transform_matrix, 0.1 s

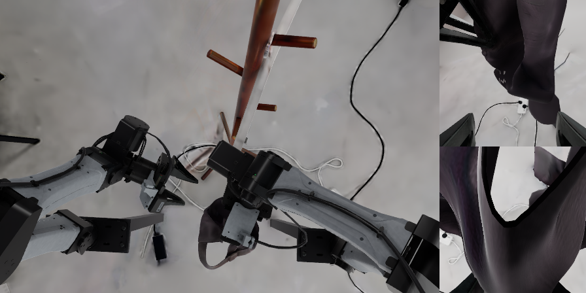R 79 -60 1075, -31 13 -94, 28 96 4, 34. L 115 69 1061, -33 -88 -35, -79 46 -41, 62. Camera 87 -11 1833, 17 1 -98, 5 -100 0
right matrix: -0.907 0.282 -0.312 0.079 0.253 0.959 0.131 -0.060 0.337 0.040 -0.941 1.075; gripper: 0.034
left matrix: -0.516 -0.789 -0.333 0.115 -0.137 0.460 -0.878 0.069 0.845 -0.408 -0.345 1.061; gripper: 0.062

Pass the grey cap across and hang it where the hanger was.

right matrix: -0.913 0.267 -0.308 0.081 0.246 0.964 0.104 -0.056 0.325 0.019 -0.946 1.075; gripper: 0.000
left matrix: -0.531 -0.751 -0.393 0.092 -0.033 0.481 -0.876 0.072 0.847 -0.452 -0.280 1.070; gripper: 0.063
